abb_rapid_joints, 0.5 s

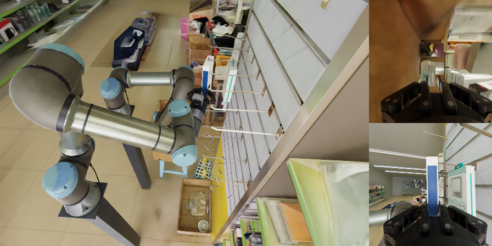R joints 96 -74 103 -45 21 16, 532 171 1470, 25 96 11, 97 -25 0, 25. L joints 91 -3 121 -209 -91 6, 336 412 727, 0 0 -100, 9 100 0, 26. Camera 477 -543 2009, -4 66 -75, 100 7 0
T_ROB_R: MoveAbsJ [96.4,-74.1,102.9,-44.8,21.4,15.6], vmax, fine, tool0;
T_ROB_R: g_MoveTo 25.1;
T_ROB_L: MoveAbsJ [90.8,-2.8,121.0,-208.6,-90.7,6.4], vmax, fine, tool0;
T_ROB_L: g_MoveTo 26.2;

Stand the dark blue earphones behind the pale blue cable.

T_ROB_R: MoveAbsJ [96.6,-77.1,106.2,-44.9,21.7,15.3], vmax, fine, tool0;
T_ROB_R: g_MoveTo 0.0;
T_ROB_L: MoveAbsJ [92.5,-5.1,124.1,-209.3,-90.7,8.1], vmax, fine, tool0;
T_ROB_L: g_MoveTo 37.1;
